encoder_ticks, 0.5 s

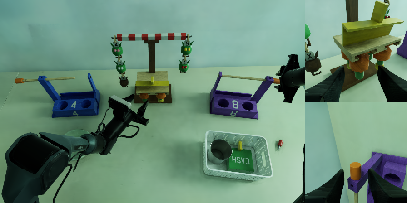R joints -22 118 -101 10 46 71, 502 -481 179, 57 -8 -82, -81 13 -57, 41. L joints -27 120 -49 4 -56 -2, 453 51 129, 85 -51 -15, -51 -86 0, 58. Camera 16 -12 766, 56 1 -83, 0 -100 -2
1801,3392,898,2167,2574,2860,41,1744,3409,1489,2099,1407,2024,58

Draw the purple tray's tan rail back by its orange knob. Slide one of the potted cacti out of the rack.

1811,3430,875,2149,2554,2882,42,1742,3448,1411,2094,1457,2022,58
